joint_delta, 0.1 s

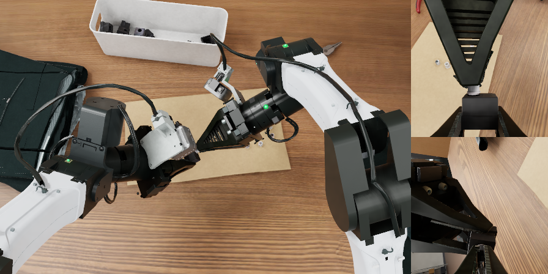R joints 17 133 103 -74 -66 -25, 346 15 141, -36 85 -40, 31 -29 -90, 7. L joints -17 91 45 -4 38 38, 327 47 128, 32 -74 -59, -93 -38 -2, 25. Camera 6 -7 910, 42 2 -91, 1 -100 -2

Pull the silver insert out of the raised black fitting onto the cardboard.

R475525556427512437493 L506522530474475495475
